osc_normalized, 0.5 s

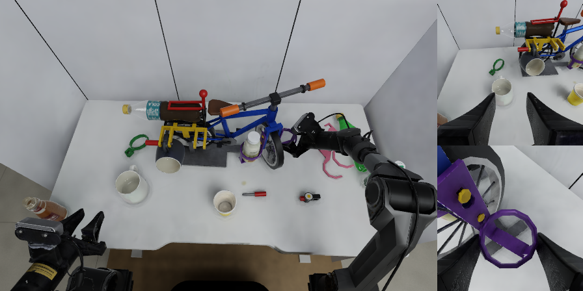R 449 -229 107, 44 55 -70, 79 -62 1, 72. L 127 292 292, 86 -11 -49, -12 -99 1, 40. Camera 1 -6 850, 49 2 -87, 3 -100 -1

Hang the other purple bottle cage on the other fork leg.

[0.002, 0.005, -0.002, -0.003, -0.006, 0.011, -0.90, 0.000, 0.000, 0.000, 0.000, 0.000, 0.000, 0.20]
